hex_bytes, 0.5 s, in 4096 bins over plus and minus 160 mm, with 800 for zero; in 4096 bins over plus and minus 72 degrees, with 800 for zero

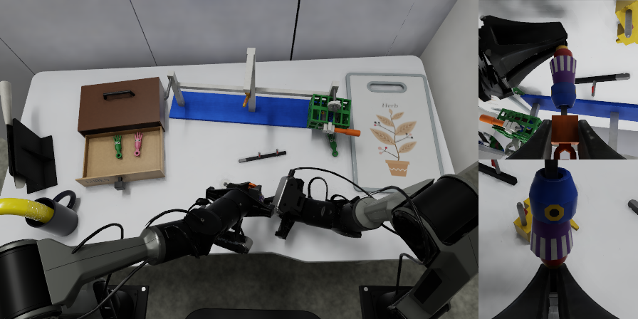R 30 807 231, -77 56 30, 36 -1 93, 4. L -2 713 236, 38 71 59, -91 20 35, 19. Camera 844, -4 92 40, 100 4 0

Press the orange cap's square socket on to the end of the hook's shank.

8188137FF7FF8107FEFFF80B8028047FD8017FCFFF
